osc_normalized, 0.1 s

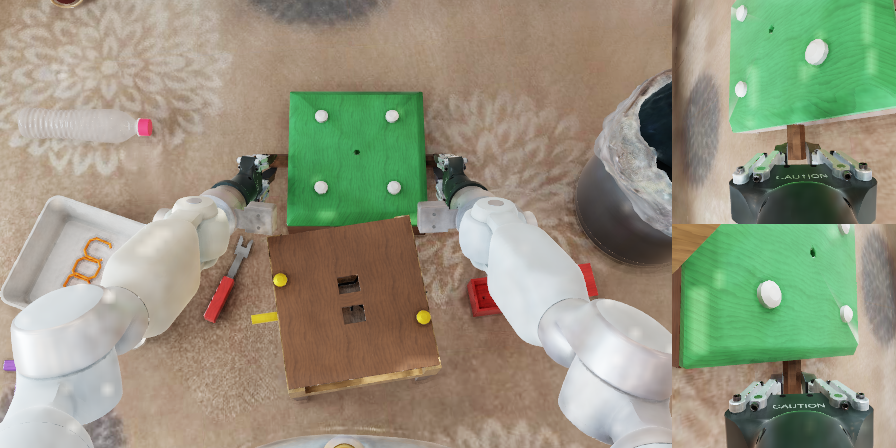R 665 -144 37, 69 18 -70, 71 3 71, 22. L 653 144 39, 68 -28 -67, -71 -2 -71, 22. Camera 106 14 1238, 34 1 -94, 4 -100 0

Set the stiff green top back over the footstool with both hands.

[0.005, 0.000, 0.010, 0.001, -0.004, 0.003, 1.00, 0.005, -0.001, 0.014, 0.002, -0.004, 0.000, 1.00]
